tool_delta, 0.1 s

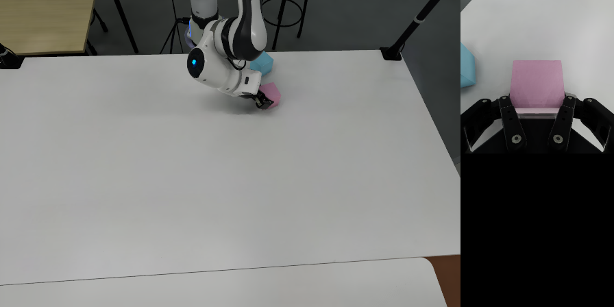R 152 722 565, 66 71 26, 37 0 -93, 58. Camera 753, 3 91 42, 100 -3 0

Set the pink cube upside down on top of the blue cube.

R505499496500500500460
